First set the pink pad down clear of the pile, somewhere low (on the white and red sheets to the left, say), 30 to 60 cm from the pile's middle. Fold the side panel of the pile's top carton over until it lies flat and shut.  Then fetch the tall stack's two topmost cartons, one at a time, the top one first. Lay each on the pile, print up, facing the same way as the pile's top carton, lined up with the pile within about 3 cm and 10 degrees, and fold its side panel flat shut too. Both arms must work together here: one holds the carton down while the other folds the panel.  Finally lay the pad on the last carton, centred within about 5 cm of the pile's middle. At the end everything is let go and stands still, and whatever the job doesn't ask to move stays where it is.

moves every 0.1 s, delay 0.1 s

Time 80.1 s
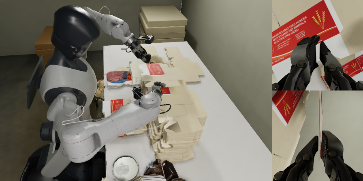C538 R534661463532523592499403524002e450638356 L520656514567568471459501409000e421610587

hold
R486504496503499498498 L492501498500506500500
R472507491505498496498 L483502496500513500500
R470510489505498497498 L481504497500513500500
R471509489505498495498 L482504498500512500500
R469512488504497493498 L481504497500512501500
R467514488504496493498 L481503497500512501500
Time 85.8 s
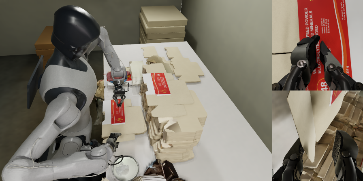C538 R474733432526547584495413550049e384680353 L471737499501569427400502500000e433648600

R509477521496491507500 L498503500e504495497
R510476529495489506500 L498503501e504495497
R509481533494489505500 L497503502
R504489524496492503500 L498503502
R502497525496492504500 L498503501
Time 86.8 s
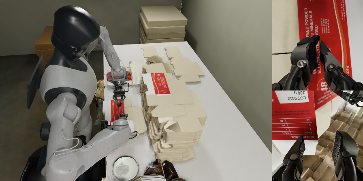C538 R481723457499559581497419559049e435661346 L471738499501569427400502501000e434646599

R493517513 L498503501
R496518511 L498503502
R496519510 L498502501
R497514507 L498502501
R498512504 L498503501
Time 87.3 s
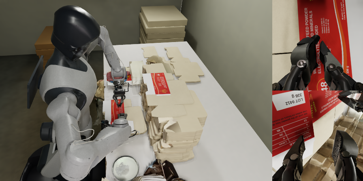C538 R479731464497559581497419559049e447657350 L471737499501569427400502501000e434646599

R499511502 L498503502
R499510502 L498503501
R499509501 L498503501
R499508501 L498502501
R499506501 L498502502
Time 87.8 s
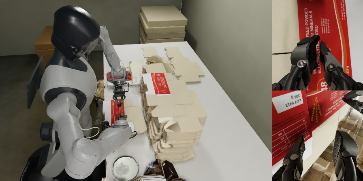C538 R479735465497559581497419559049e451657352 L471737499501569427400502501000e434646599

R499506500 L498503502
R499506500 L498503501e503497498
R500506500 L498503501e503496498
R499505499 L498502501
R499504499 L498502501
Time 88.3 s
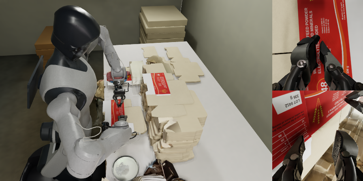C538 R479736466497559581497419559049e452657353 L471738499501569427400502500000e435646599

R499504499 L498502501
R499504499 L498502501
R499504499 L498502501
R499504499 L498502502
R499504499 L498502502
R499504499 L498502501
R500499497 L497488506501498502500
R500495495 L497474512502495503500
R500491493 L499464512502493502500
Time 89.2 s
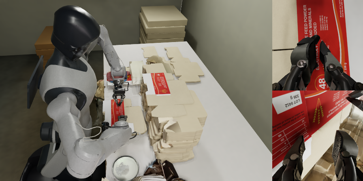C538 R479736465497559581497419559049e451657353 L470735501501570429400499498000e432645600

R500493496 L500476506501496501500
R501492495 L499482513502492503500
R500489492 L497482524504486506500
R501491494 L498484517502490503500
R501490494 L499487517502489503500
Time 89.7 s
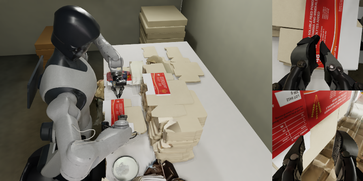C538 R480732462496559580497420559049e446657350 L470725510508574433402494482000e416645605

R500489491 L497489526505485507500
R502486488 L498486530505483507500
R503487487 L498486529504483506500
R504487487 L498487529504482506540
R504487488 L498487529505482506540
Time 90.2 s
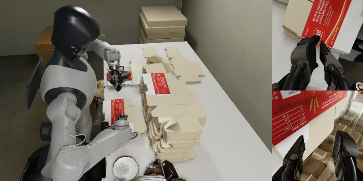C538 R480726457496560580497420560049e438659347 L468720525515582445412485455004e398656607

R504486487 L499488530505483506540
R504487487 L499488530505483506540
R505487487 L498490532505482507540
R505488486 L498492534505482506540
R506488485 L499494535505483506540
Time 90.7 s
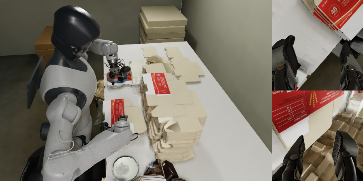C538 R481720451496560580497420560049e430663344 L467716542519589460434481427076e389666605

R505489486 L498496536505483506537e491501498
R504492491 L499498523503490504523
R504493491 L497501523503490505510
R504492489 L496502531504487506500
R504493491 L499501527504489504500
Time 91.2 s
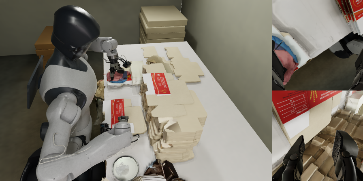C538 R482716445496559580497420559049e424667344 L466715557518594472455482412119e385667604

R504494491 L499502526503489504500e495490500
R503493489 L497504532504487506500e494484500
R504493490 L496505529504489505500
R504493490 L496506529504489505500
R503493489 L496507533504488506500
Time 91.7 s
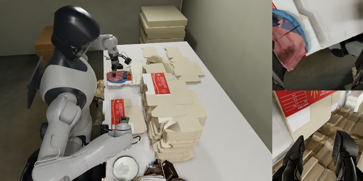C538 R483713440496559580497420559049e420670344 L465716571516597482475486404119e382663604

R504494490 L496507532504489506500
R504494490 L496507532504488505500
R503493489 L496507533504488505500
R503493490 L496506531504489505500
R503496494 L497504518503494504500
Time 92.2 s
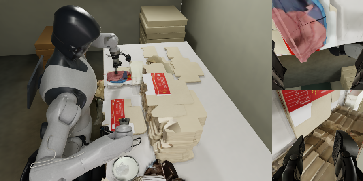C538 R484710435496559580497420559049e418671344 L463719588510599491497491400119e382658604

R502497495 L498504514502495503500
R502497495 L498504515502494503500
R502497495 L498503516502494502500
R502497496 L498502512501496502500
R501498497 L499501510501497502500
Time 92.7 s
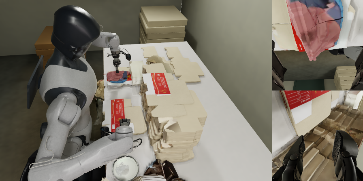C538 R485708433496559580497420559049e417672344 L462721595506600496508495400119e383656604

R501498497 L499501509501497502500
R501499497 L499501507501498502500
R501499498 L499500506501498502500
R501499498 L499500505501498502500
R501498498 L499500505501498502500
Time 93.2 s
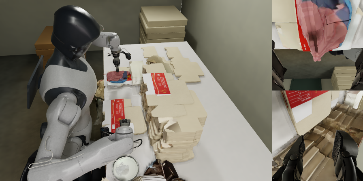C538 R485708432496559580497420559049e417673344 L462722599505600497512497401119e383655604

R501498498 L499500505501498502500
L500499503
hold
hold
hold
L500513499501502501466
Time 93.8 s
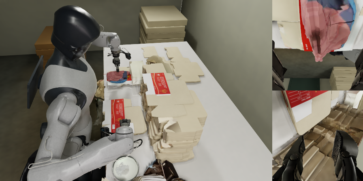C538 R485707431496559580497420559049e417673344 L462722600505600498515497401119e383655604

L499527497501504502466
L497531496500503502475
L497528498500501501493
L499523499e502509501
L499519499e502510501
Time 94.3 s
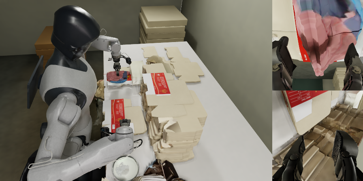C538 R485707431496559580497420559049e417673344 L461734600503600499511499401086e385655605

L502512499
L501509500
L500506500500500500460
L500505499500501500460
L500503499500501500460
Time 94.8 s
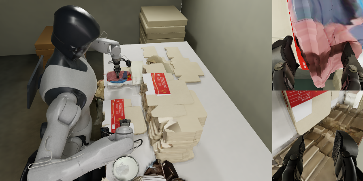C538 R485707431496559580497420559049e417673344 L462739600503600500511499401066e385658605

L499502498499500500460e499506500
L498502498499500501460e499506500
L498502498499500501460
L498501498499500501460
L498501498
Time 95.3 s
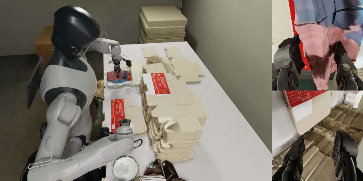C538 R485707431496559580497420559049e417673344 L462739600504600500511499401051e385659605

L498488497500501500490
L499474496500501499490
L504465494500500495460
L507464493500500493460
L507465492501500493460
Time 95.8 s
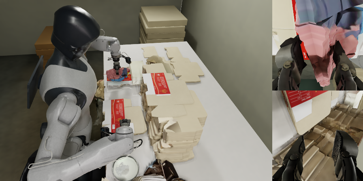C538 R485707431496559580497420559049e417673344 L461729599505600500511499401046e383660604

L508465491501501492460
L504479494500501495490
L500493498
hold
hold
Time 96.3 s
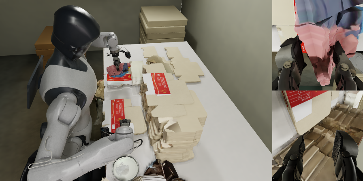C538 R485707431496559580497420559049e417673344 L464719597513599500511499401046e380659603

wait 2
L501499484500505501490
L503499469501510501490
L504499461501514501490
L503499477500509501490
L503499477500508501490
